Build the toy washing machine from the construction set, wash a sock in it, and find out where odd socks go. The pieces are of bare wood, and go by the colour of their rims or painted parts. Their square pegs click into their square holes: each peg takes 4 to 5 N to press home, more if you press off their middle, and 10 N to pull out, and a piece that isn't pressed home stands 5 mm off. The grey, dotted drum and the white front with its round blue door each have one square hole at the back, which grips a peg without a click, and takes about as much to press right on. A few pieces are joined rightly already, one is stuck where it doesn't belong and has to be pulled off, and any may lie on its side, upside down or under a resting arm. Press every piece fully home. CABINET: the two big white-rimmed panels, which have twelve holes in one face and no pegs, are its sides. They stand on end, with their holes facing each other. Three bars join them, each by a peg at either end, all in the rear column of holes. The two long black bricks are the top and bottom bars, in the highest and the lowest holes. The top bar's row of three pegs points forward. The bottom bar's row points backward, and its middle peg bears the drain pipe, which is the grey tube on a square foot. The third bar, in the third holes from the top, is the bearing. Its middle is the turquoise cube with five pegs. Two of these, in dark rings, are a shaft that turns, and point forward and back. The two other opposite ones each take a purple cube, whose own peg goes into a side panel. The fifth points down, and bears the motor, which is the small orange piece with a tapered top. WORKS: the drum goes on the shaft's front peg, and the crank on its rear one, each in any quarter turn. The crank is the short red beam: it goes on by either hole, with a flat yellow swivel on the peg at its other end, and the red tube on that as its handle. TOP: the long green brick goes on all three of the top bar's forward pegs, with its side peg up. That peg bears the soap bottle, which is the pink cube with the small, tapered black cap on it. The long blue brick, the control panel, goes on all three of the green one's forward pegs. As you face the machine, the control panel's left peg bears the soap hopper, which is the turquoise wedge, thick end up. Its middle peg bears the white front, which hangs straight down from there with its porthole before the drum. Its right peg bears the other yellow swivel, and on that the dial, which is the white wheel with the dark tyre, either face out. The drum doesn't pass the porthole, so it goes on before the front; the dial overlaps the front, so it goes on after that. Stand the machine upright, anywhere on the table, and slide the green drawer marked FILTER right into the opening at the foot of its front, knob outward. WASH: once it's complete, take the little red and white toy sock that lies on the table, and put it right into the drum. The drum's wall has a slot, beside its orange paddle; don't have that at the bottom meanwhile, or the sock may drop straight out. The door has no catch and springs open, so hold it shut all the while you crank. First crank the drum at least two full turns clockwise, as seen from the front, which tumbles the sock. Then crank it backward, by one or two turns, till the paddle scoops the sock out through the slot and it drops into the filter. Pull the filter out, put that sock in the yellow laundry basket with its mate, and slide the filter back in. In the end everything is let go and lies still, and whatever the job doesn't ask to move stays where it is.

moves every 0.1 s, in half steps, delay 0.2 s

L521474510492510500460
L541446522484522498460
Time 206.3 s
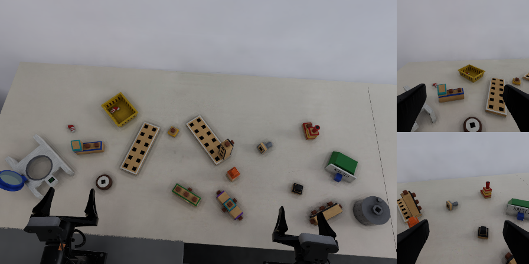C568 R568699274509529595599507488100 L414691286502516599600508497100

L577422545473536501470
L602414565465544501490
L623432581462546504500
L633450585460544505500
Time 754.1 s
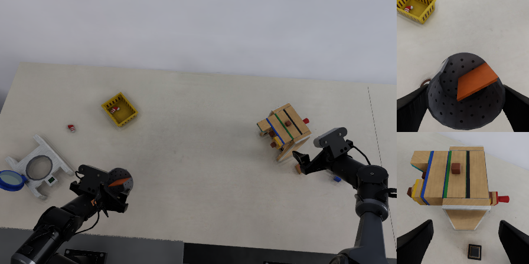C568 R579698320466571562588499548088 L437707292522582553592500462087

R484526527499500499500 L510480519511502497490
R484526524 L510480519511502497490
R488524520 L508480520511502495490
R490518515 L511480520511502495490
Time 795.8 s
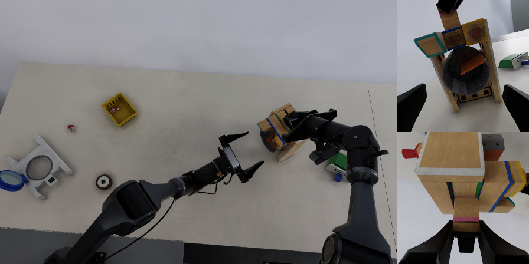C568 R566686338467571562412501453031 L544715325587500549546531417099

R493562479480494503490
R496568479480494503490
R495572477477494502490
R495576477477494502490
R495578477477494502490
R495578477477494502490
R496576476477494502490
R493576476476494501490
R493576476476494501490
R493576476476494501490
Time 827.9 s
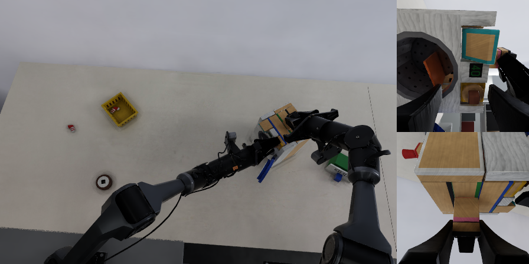C568 R567686338467571562412501452031 L557701324590499543499400500060

L493506513
L493506513
L493506513
L493506513
L467504498
L445504484499498501500
L441504482
L448498503503494500500
L457496522503490500500
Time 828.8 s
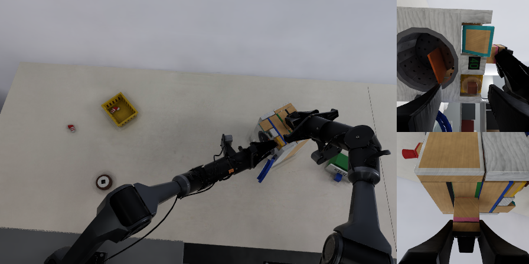C568 R567686338467571562412501452031 L553701320591500542500400501060

L478494535503488503460
L497496540501488501460
L508500537500492503460
L509506535500492503474
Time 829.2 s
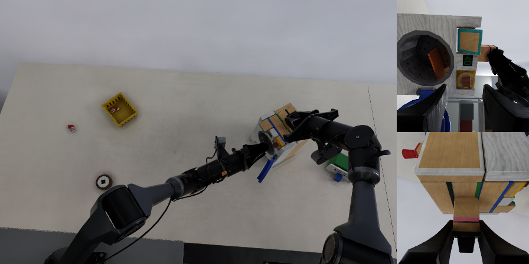C568 R567686338467571562412501452031 L549699320590499544498400500036

L509520533500494506490
L508528531498494507500
L507528530497494508500
L507526530497494508500
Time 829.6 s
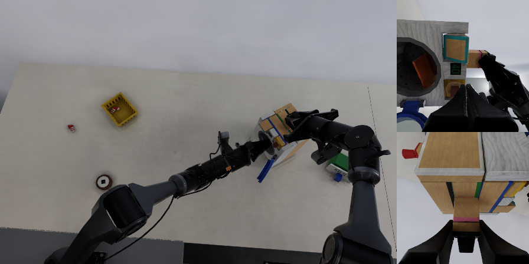C568 R567686338467571562412501452031 L551696323589496546496400499000

L504524527497494506500
L500526523497494506500
L497528520497494506500
L497528517497496506500
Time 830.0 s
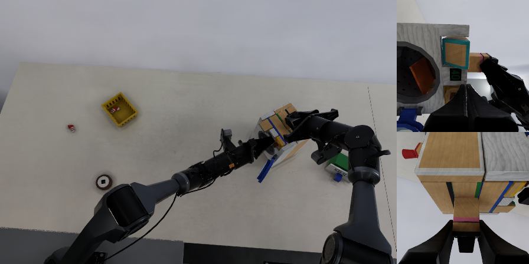C568 R567686338467571562412501452031 L553696325588497547497400499000

L497526514498496507500
L497526514498496507500
L496526513498496507500
L496524513500496506500
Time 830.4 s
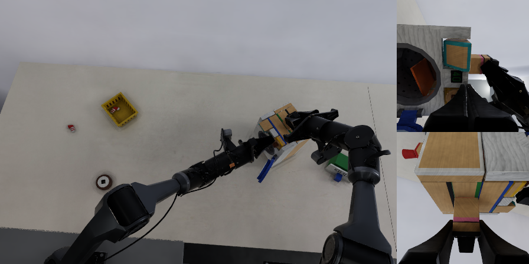C568 R567686338467571562412501452031 L553696325588497547497400500000

L494524514500496506500
L503524517500496506500
L508524520500498506500
R487506493499496501490 L507522518500498506500
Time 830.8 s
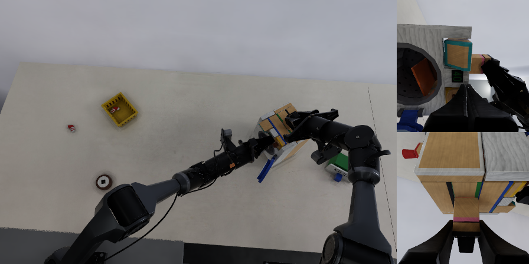C568 R567686338467571562412501452031 L553696325588497547497400500000

R473512487494492503490 L504522516499498504500
R468516484491490506490 L501520513
R462520478490488507490 L503520511
R464520480490488507490 L501520513
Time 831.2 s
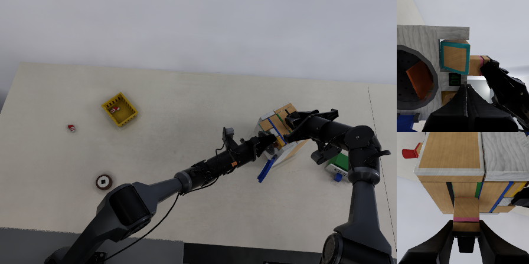C568 R567686338467571562412501452031 L555695326588497547497400499000

R457522475487486507490 L503518511
R451524472486484508490 L501516510
R448526470484484510490 L503514511
R448526470486484508490 L504516510
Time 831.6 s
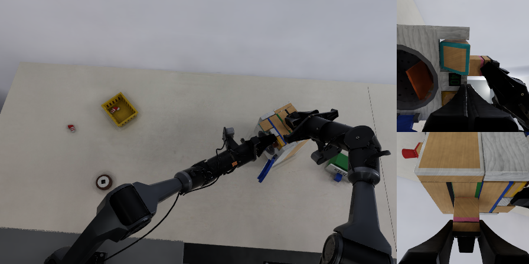C568 R567686338467571562412501452031 L555695326588497547497400499000

R444528468484482510490 L504514510500498503500
R438530465481480510490 L504512510
R434532461480478511490 L504510510
R433534459479478512490 L504510510
R433532459480478511490 L504510510
R433532459480478511490 L506510509
R433534459480478511490 L506510509
R433532459480478511490 L506510509
R433532459480478511490 L504510510
R434532461480478511490 L506510509
R433534459480478511490 L504510510
R433532459480478511490 L504510510
R452524471486484508490 L501516513
R466516480489490505490 L497520517499498504500
R476512484493492504490 L494524517499496504500
R485510490494496503490 L491526520497496506500
R487508490494496503490 L491526520497496506500
R492506494496498501490 L491526520497496506500
R497502497499500501490 L490528518497496506500
R500500500500502500490 L490528518497496506500
R504500501 L488528517498496507500
R504500501 L484528512498496507500
L480528511497496506500
L477524511499496504500
L481512512
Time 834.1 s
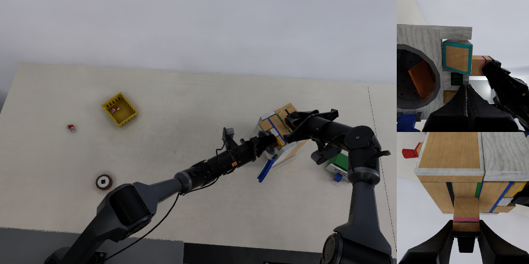C568 R567686338467571562412501452031 L554697326588498547498400500000

L484504515
L486504517
L488506517
L487506518
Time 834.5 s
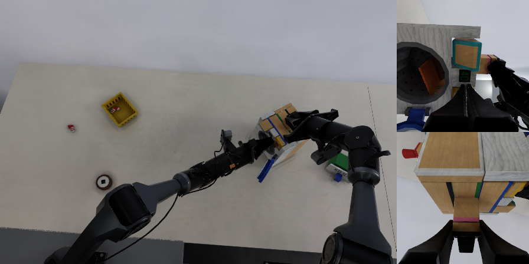C568 R567686338467571562412501452031 L553698325588499547499400501000

L487506518
L487508518
L487508518
L488508517
L488508517
L449514516501492507540
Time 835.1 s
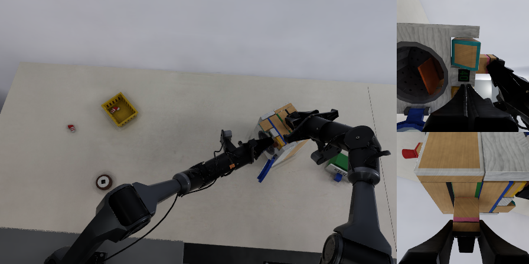C568 R567686338467571562412501453031 L553698325588499547499400500000

L411522514501488513540
L379540551501478530540
L364552587502470545540
L354562605499466557530
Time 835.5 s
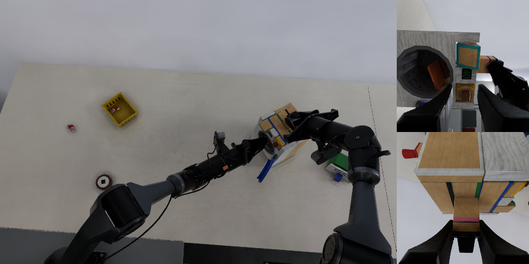C568 R567686338467571562412501453031 L546700325587503549503400501039

L344574604495464561514
L337578588491468562500
L333580572486470563500
L328578555482474562500
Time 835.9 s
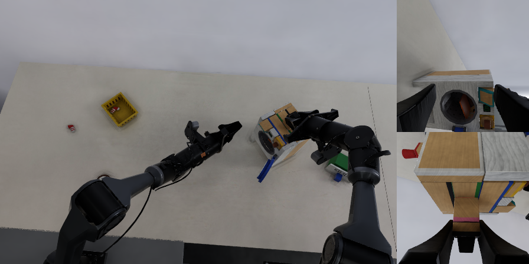C568 R567686338467571562412501453031 L524707339574525562529404503075

L323576541478476560500
L319572523475480558500
L316570509471482556500
L316566489467484555500
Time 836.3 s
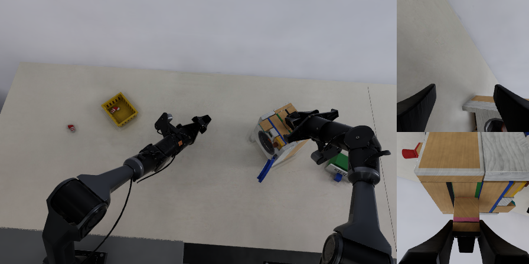C568 R567686338467571562412501453031 L498716347553550568556419516075

L318564473464486552500
L321558451460490550500
L323554435457492547500
L330548417453496543500
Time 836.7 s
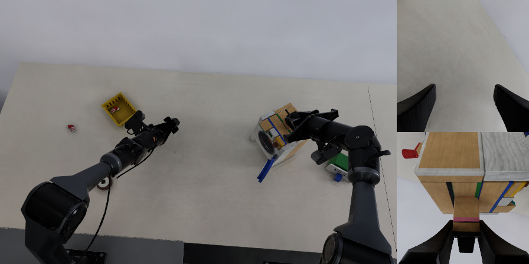C568 R567686338467571562412501453031 L470724345531572562573441533075

L336542403447496537500
L349534385444498532500
L359528372442498526500
L376520364442500520500
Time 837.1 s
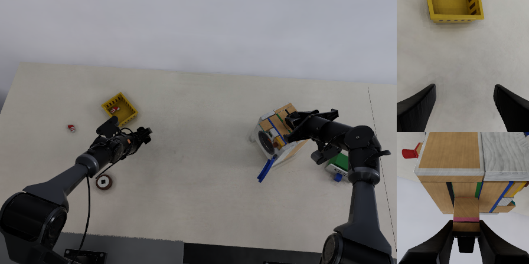C568 R567686338467571562412501453031 L444728333511589543583467546075

L392514360442500515500
L416506370448502509500
L434502380452502505500
L460502419467502501500
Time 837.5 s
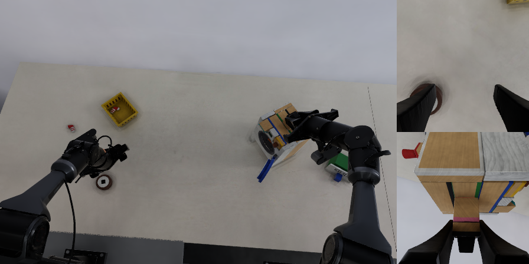C568 R567686338467571562412501453031 L425729314501599517585490551075

L478504452480500500500
L491506473487498498500
L493506482490498498500
L493506484492498500500
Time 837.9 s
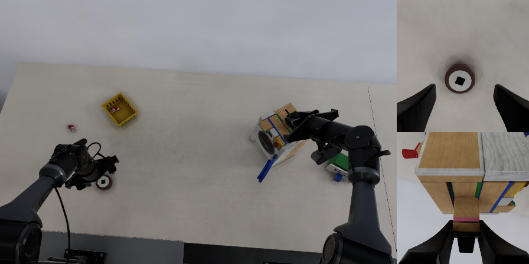C568 R567686338467571562412501453031 L419729304499600504586498551075

L493506484492498500500
L493506484492498500500
L493506484492498500500
L493506484492498500500
L493506484492498500500
L495506486492498500500
L497506489
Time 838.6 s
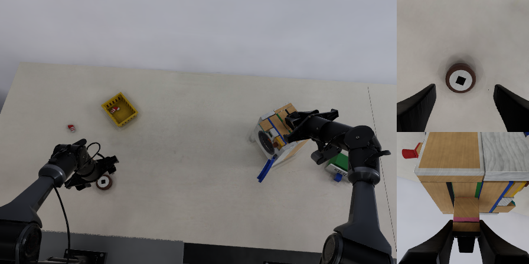C568 R567686338467571562412501453031 L419729303500600503586499551075

L500506494
L500506497
L500506497
L500506497
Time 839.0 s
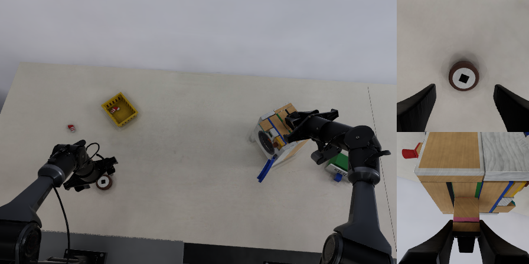C568 R567686338467571562412501453031 L418729302499600501586500551075

L500506497
L500504497
hold
hold
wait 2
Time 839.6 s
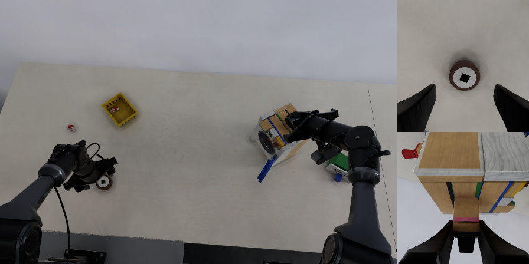C568 R567686338467571562412501453031 L418729302500600500586500552075

L500520503501492499500
L500536503501488499500
L500540503501484499500
L500538506503488500500
L501532507503492500500
L503524506
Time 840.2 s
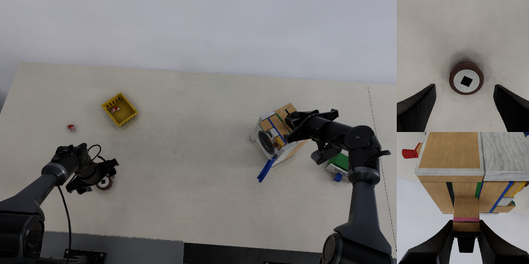C568 R567686338467571562412501453031 L418734301500600498583501555075

L501520504
L501518504
L503520503503500500500
L503518503
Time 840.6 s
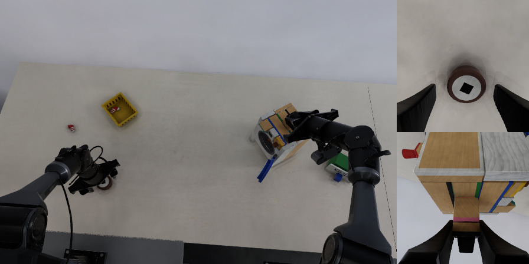C568 R567686338467571562412501453031 L418738301500600498583501556075

L503516503
L503516503
L503512503
L503506503
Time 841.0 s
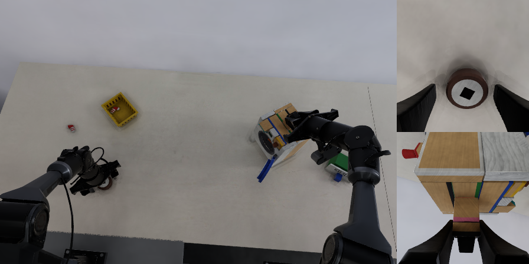C568 R567686338467571562412501453031 L418740301500600499582501557075

L503504503
L503502503
L503502503
L503502503
L503502503
L503502503
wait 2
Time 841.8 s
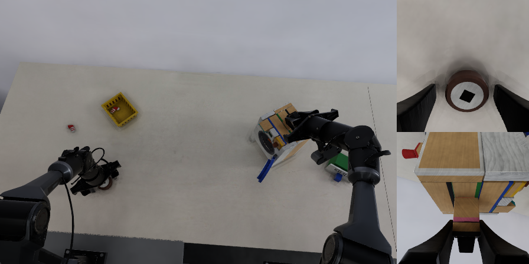C568 R567686338467571562412501453031 L418741302500600499582501557075

hold
hold
hold
hold
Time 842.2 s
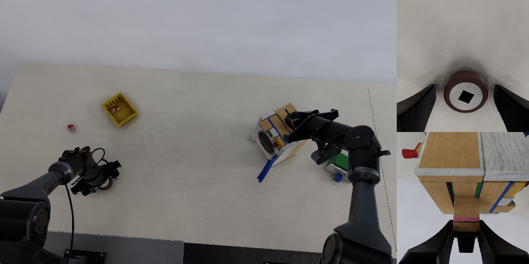C568 R567686338467571562412501453031 L418741302500600500582500557075

L500500500500500500460
L500500500500500500460
L500500500500500500460
L500500500500500500460
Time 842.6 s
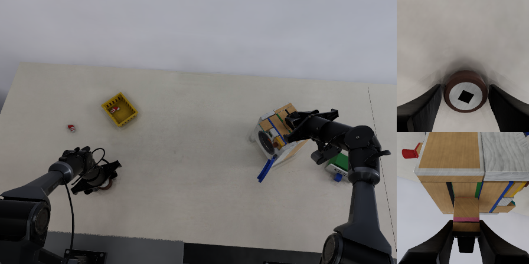C568 R567686338467571562412501453031 L418741302500600500582500557056

L500500500500500500460
L500500500500500500460
hold
hold
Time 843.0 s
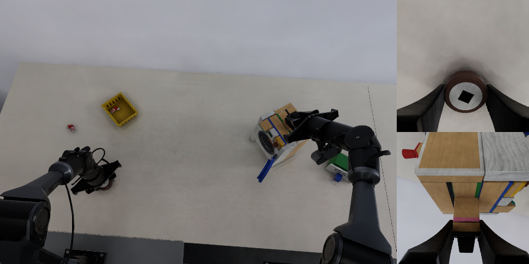C568 R567686338467571562412501453031 L418741302500600500582500557051

L508472514506504500490
L517446529511508500490
L548452573530520499490
L575468611544530496490
L604480630552536494490
L620480638558538491490
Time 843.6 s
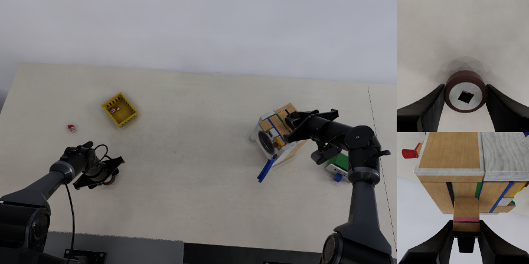C568 R567686338467571562412501453031 L423737307501600507585495552051

L634476624558540488490
L641470614558540488490
L651460598557540484490
L660454587555538482490
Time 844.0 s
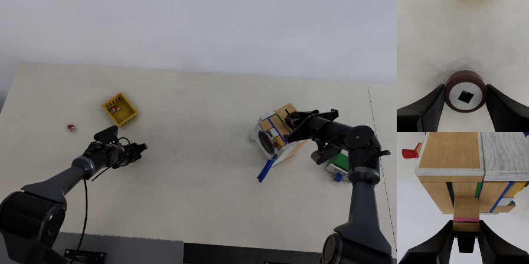C568 R567686338467571562412501453031 L443736327511593535593478530051

L667446569555538480490
L670442555554536478490
L672434537551536475490
L672430525550536474490
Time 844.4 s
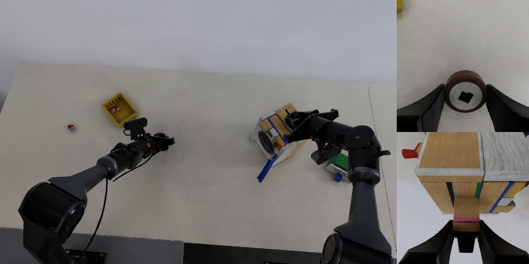C568 R567686338467571562412501453031 L469731339529578555593464503051

L672424505550536471490
L671420493547536468490
L669416473547536465490
L665414460543536464490
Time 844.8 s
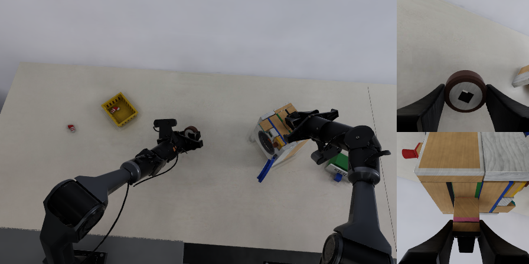C568 R567686338467571562412501453031 L496724341551558564585454475051

L656410443542534462490
L651408432540534461490
L640406417539534460490
L631406409537532458490
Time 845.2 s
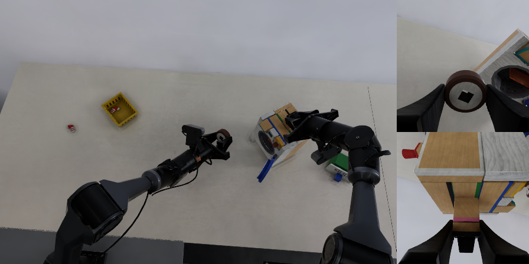C568 R567686338467571562412501453031 L523714333571533562568448449051

L617418425532526464490
L607428446526522469490
L567448477519512482490
L533464493513506490490
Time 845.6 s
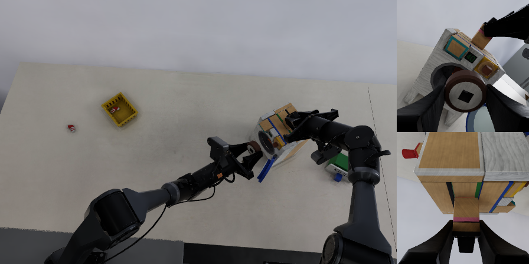C568 R567686338467571562412501453031 L544704319585509552547445431051

L510472502509502494490
L504476504507502496490
L504474504507500496490
L504474504507500496490
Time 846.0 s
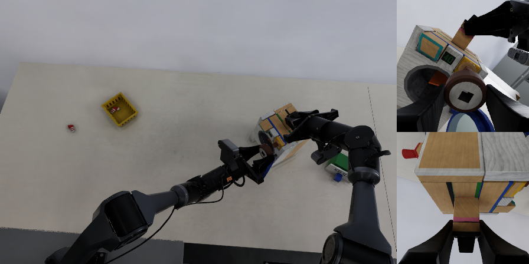C568 R567686338467571562412501453031 L550702317587503549542445428051

L503474506507500496490
L501474507507500496490
L497478508507500496490
L493480513507500496490
L491482511507500496490
L497482511506500497490
L501482510
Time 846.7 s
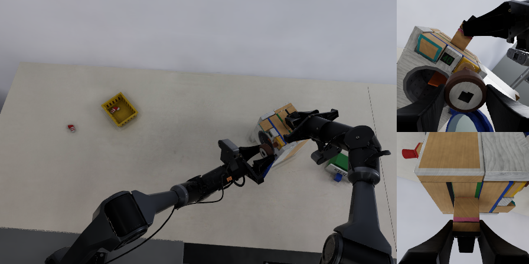C568 R567686338467571562412501453031 L550701317587502548542445427051

L504482507
L504482507506500497490
L503482506
L503482506
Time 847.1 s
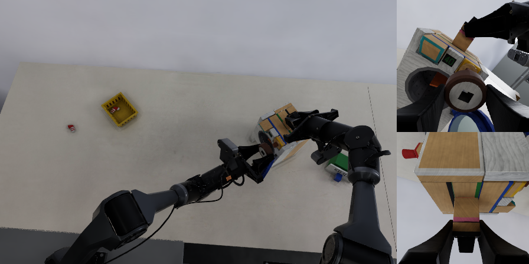C568 R567686338467571562412501453031 L550702317587502549542446427051

L503480506506500497490
L503480506506500497490
L501478507506500497490
L501478507506500497490
L500476503504502496490
L497474500502502493490
L501476501502502493490
L506478503
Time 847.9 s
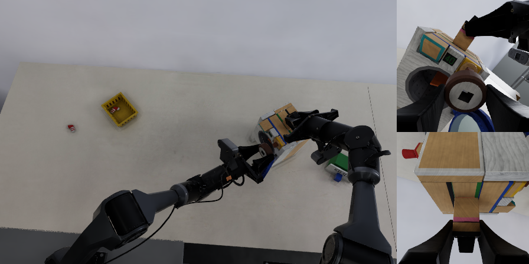C568 R567686338467571562412501453031 L550702317587502548542446427051

L506476503
L504476504504500496490
L503476506504500496490
L503476506506500497490
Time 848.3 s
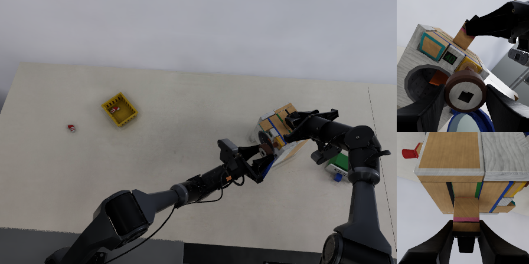C568 R567686338467571562412501453031 L550702317588502548541444428051

L503476506506500497490
L503476506506500497490
L503476506506500497490
L501476507506500497490
L505464514504500496490
L508456520501500496490
L512462516
L511472511
L508478509
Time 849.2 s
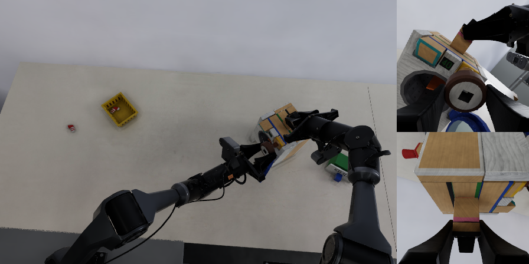C568 R567686338467571562412501453031 L552700318588502548541444428051

L508482506
L504488504
L504492504
L501492504
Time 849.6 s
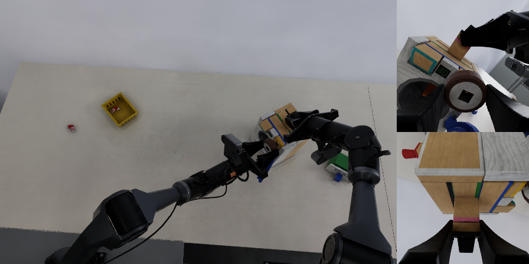C568 R567686338467571562412501453031 L553698319588501548540443428051

L501492504
L501490504
L501490504
L501490504
L500492503
L500492503
L500492503
L500492503
L496500496
L492508489
L490508490
L485502493
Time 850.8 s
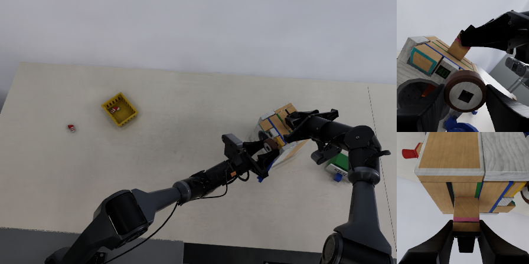C568 R567686338467571562412501453031 L553698319588501548540443428051

L483492494
L482488495
L480480497504500496490
L484472498506500494490
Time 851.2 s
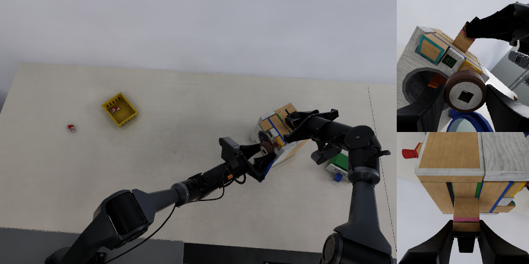C568 R567686338467571562412501453031 L551702318588503548541443429051

L492472500506500494490
L500474503506500494490
L507478504504500496490
L510478504504500496490
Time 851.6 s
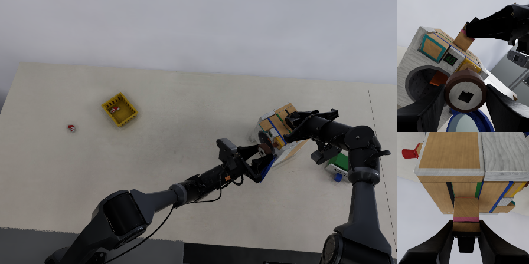C568 R567686338467571562412501453031 L549702317588503548541443429051

L508480503
L503490503
L500496503
L500496503
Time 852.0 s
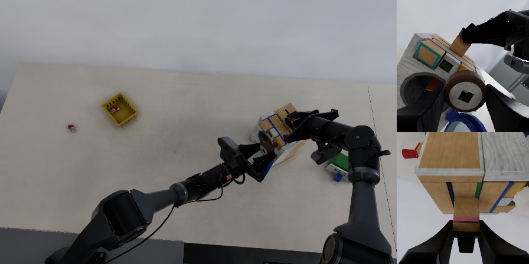C568 R567686338467571562412501453031 L550699318588500548540443428051

L500496503
hold
L500496503
L500496503
L506496503
L511496503
L511496503
L510498502
L510500502
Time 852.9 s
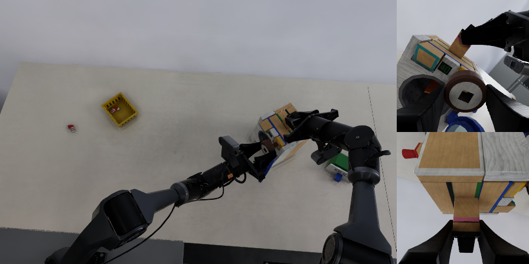C568 R567686338467571562412501453031 L551698318588500548540443428051

L510500502
L508500500
L506500500
L504500499
